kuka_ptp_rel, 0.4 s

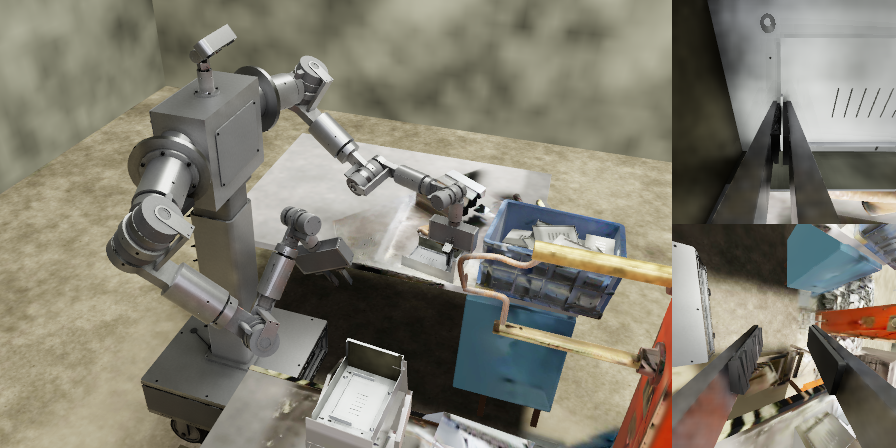R joints 137 -85 -130 -103 20 113 -32, 376 -72 178, 42 27 -87, 90 0 44, 40. L joints 32 86 -66 -35 -16 93 74, 636 336 24, 0 1 -100, -98 20 0, 2. Camera 864 -1474 1404, -28 78 -56, 94 34 0

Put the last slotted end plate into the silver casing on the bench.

R: GRIP(38.3)
L: PTP_REL {A1 0.26, A2 -0.11, A3 -0.26, A4 -0.25, A5 -0.13, A6 -0.23, A7 0.03}
L: GRIP(20.4)
